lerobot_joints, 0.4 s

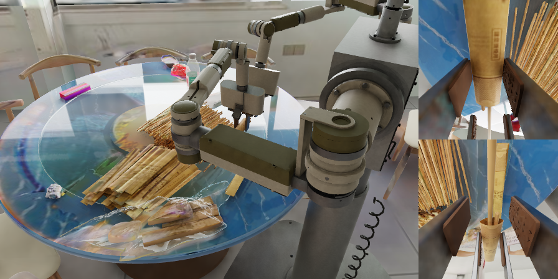R joints -7 44 -106 96 69 145, 384 -174 224, -1 36 -93, -100 -4 0, 42. L joints 4 98 -70 94 -81 10, 378 -89 215, 2 -14 -99, 100 3 1, 33. Camera -47 888 938, 40 -70 -60, -87 -50 0
{"right_j1.pos": -6.9, "right_j2.pos": 43.7, "right_j3.pos": -105.9, "right_j4.pos": 95.7, "right_j5.pos": 68.8, "right_j6.pos": 145.0, "right_grip.pos": 50, "left_j1.pos": 4.5, "left_j2.pos": 98.4, "left_j3.pos": -70.1, "left_j4.pos": 93.8, "left_j5.pos": -81.0, "left_j6.pos": 9.6, "left_grip.pos": 40}

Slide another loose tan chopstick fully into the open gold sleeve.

{"right_j1.pos": -8.9, "right_j2.pos": 28.9, "right_j3.pos": -104.7, "right_j4.pos": 100.2, "right_j5.pos": 70.1, "right_j6.pos": 128.6, "right_grip.pos": 50, "left_j1.pos": 4.5, "left_j2.pos": 98.4, "left_j3.pos": -70.1, "left_j4.pos": 93.8, "left_j5.pos": -81.0, "left_j6.pos": 9.6, "left_grip.pos": 34}
